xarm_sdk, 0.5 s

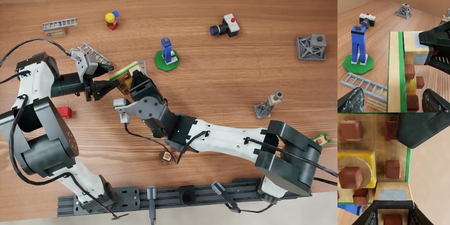R 329 120 195, 92 32 -23, 14 29 95, 31. L 344 198 182, 26 -92 -28, -93 -32 19, 47. Camera -4 50 883, 31 -1 -95, -7 -100 -1
right.set_servo_cartesian([329.4, 119.5, 194.6, 103.8, 13.0, 112.2])
right.set_gripper_position(276)
left.set_servo_cartesian([344.3, 198.2, 182.5, 145.8, -70.2, -38.5])
left.set_gripper_position(427)

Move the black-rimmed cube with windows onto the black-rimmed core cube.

right.set_servo_cartesian([329.5, 119.5, 194.4, 103.8, 13.2, 112.3])
right.set_gripper_position(135)
left.set_servo_cartesian([340.6, 171.5, 183.9, 139.9, -68.9, -32.9])
left.set_gripper_position(419)
